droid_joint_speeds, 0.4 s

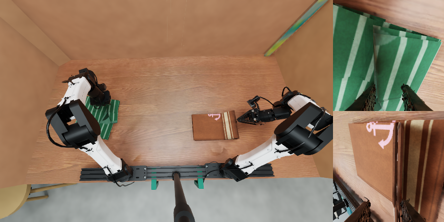R joints -43 121 81 -88 -34 -55, 247 -350 91, 2 75 -67, -3 -67 -75, 24. L joints 21 123 94 -62 0 8, 379 390 63, -2 0 -100, 21 -98 0, 27. Camera 67 35 782, 34 0 -94, -3 -100 -2

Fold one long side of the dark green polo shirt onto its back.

[0.12, -0.52, 0.02, 0.11, 0.35, 0.44, 0.57, 0.05, -0.32, -0.41, 0.08, 0.01, -0.11, 0.57]
